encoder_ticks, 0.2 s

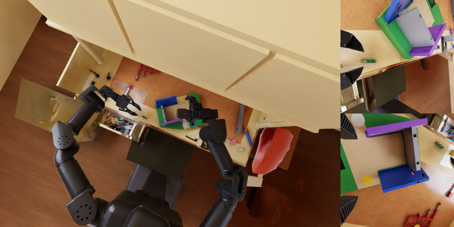R joints -78 -20 70 -73 2 22 75, 588 14 140, 12 42 -90, 89 35 28, 93. L joints -78 59 -99 -62 45 -23 -78, 461 288 55, -15 -71 -69, -98 20 0, 26. Camera 413 46 1126, 11 4 -99, 38 -93 0
1163,1823,2844,1221,2076,2301,2896,93,1161,2717,924,1346,2555,1784,1165,26

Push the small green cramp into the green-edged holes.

1163,1823,2844,1221,2076,2301,2896,94,1185,2718,964,1342,2528,1789,1158,27
